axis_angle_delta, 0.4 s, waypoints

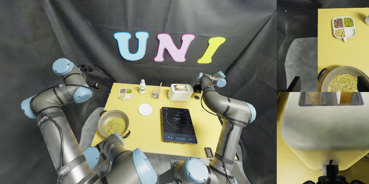R 733 -512 95, -5 61 -79, 100 9 0, 0. L 375 365 420, 47 -1 -88, -2 -100 0, 88. Camera -119 25 962, 67 4 -74, 9 -100 2

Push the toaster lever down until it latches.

right position: -0.1 0.0 -0.6; rotation: 0.05 1.00 0.02 0.3; gripper: 0.0
